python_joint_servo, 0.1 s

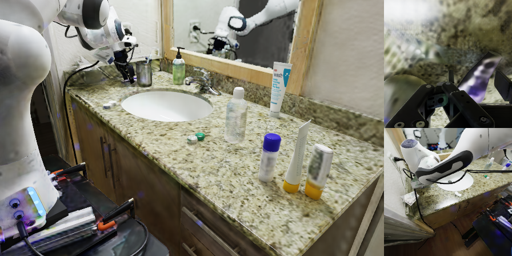R joints 32 62 14 -58 -29 132 59, 663 524 14, 33 4 -94, 8 99 7, 56. Camera -92 -580 377, 67 60 -43, 67 -74 2
arm.servo_j([0.561, 1.089, 0.245, -1.007, -0.515, 2.297, 1.029])
arm.gripper.move(0.056)

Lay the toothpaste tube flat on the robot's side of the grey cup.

arm.servo_j([0.561, 1.082, 0.245, -1.009, -0.513, 2.298, 1.034])
